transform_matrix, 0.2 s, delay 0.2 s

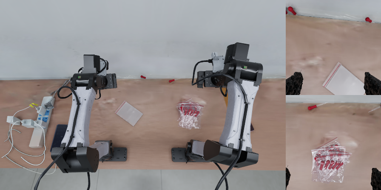R 274 -259 302, 46 2 -89, 1 -100 -2, 94. L 311 210 238, 55 -10 -83, 3 -99 14, 74. Camera -105 28 859, 48 1 -88, 1 -100 -1
right matrix: 0.888 0.005 0.460 0.274 -0.003 -1.000 0.016 -0.259 0.460 -0.016 -0.888 0.302; gripper: 0.094
left matrix: 0.836 0.030 0.548 0.311 0.101 -0.990 -0.101 0.210 0.539 0.140 -0.830 0.238; gripper: 0.074

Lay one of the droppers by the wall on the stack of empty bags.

left matrix: 0.742 0.045 0.669 0.350 0.203 -0.966 -0.159 0.172 0.639 0.254 -0.726 0.209; gripper: 0.064
